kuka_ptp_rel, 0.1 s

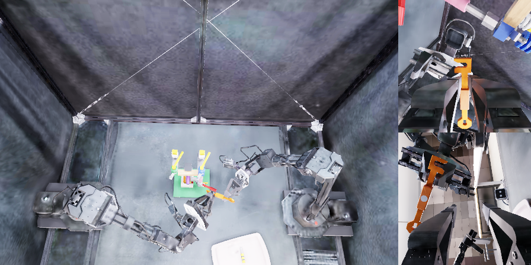R joints -41 15 47 95 88 -58, 24 -105 170, -70 71 1, -6 -4 -100, 33. L joints -22 25 7 87 77 120, 18 -52 219, 84 -52 -16, 37 34 86, 7. Camera -214 17 1256, 43 -1 -90, 2 -100 3

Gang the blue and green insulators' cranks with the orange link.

R: GRIP(32.9)
L: PTP_REL {A1 -0.54, A2 0.72, A3 1.26, A4 1.26, A5 1.26, A6 3.67}
L: GRIP(0.0)
